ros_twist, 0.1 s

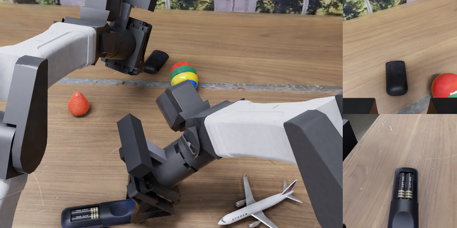R 292 83 15, -22 76 -61, 96 29 2, 39. L 593 111 54, 69 -34 -64, -44 -90 1, 15. Camera -121 1 704, 67 4 -74, 6 -100 0

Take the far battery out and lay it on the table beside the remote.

right_twist: {linear: {x: 0.000, y: 0.000, z: 0.000}, angular: {x: 0.00, y: 0.00, z: 0.00}}
right_gripper: {position: 0.000}
left_twist: {linear: {x: -0.126, y: 0.041, z: 0.033}, angular: {x: 0.08, y: -0.03, z: -0.34}}
left_gripper: {position: 0.015}
